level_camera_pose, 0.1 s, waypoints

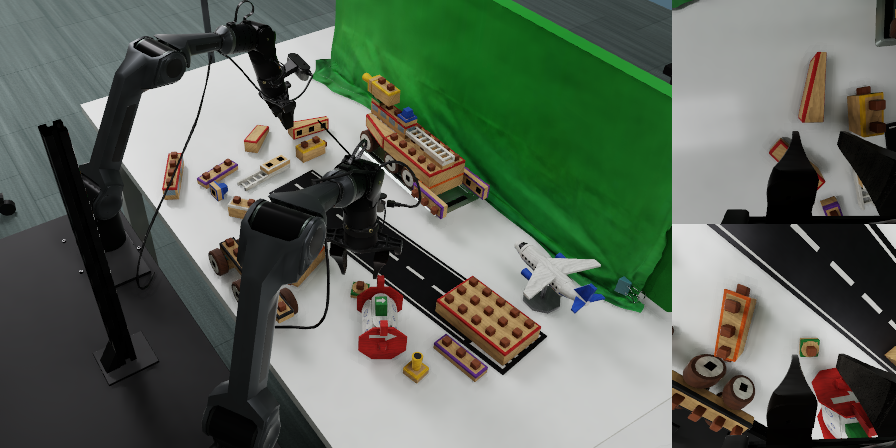R 44 930 909, 1 100 4, 98 0 -20, 51. L -122 932 1401, 20 98 9, 46 -1 -89, 52. Camera 994, 0 67 74, 100 0 0
R511733477501600504598500480051 L469733600520598509546499411052

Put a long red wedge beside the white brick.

R511732477500600504598500480052 L471732602523597511546499411053
